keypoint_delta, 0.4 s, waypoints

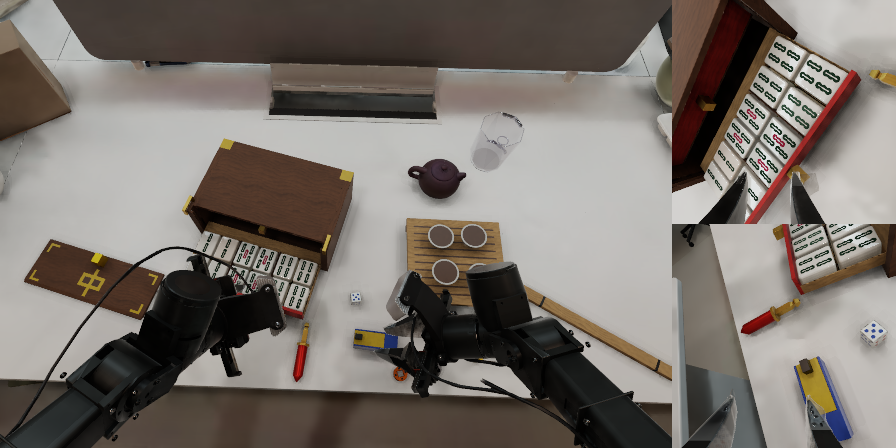R 81 654 122, -78 62 7, 39 40 83, 43. L -143 638 185, 26 78 57, 27 51 -82, 25. Camera 750, 0 90 44, 100 0 0

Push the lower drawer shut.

R494498504521527486517513504 L491502492514484518491499503
